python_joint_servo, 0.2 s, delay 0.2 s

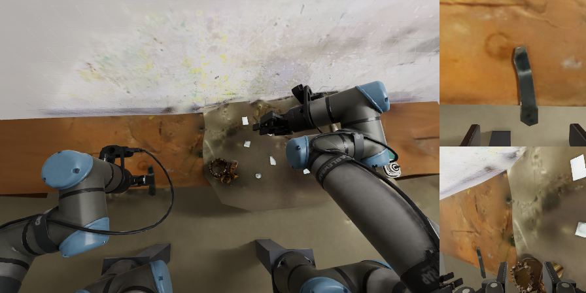R joints -83 -96 -122 -39 134 20, 488 -190 184, 10 70 -71, -10 -70 -71, 39. L joints -75 -72 -141 -56 89 14, 331 247 95, 5 -3 -100, 2 -100 3, 87. Camera 240 -38 736, 33 -2 -95, -4 -100 1
right.servo_j([-1.453, -1.681, -2.124, -0.683, 2.346, 0.341])
right.gripper.move(0.039)
left.servo_j([-1.304, -1.256, -2.459, -0.974, 1.556, 0.240])
left.gripper.move(0.087)

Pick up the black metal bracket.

left.servo_j([-1.359, -1.305, -2.519, -0.911, 1.586, 0.185])
left.gripper.move(0.088)
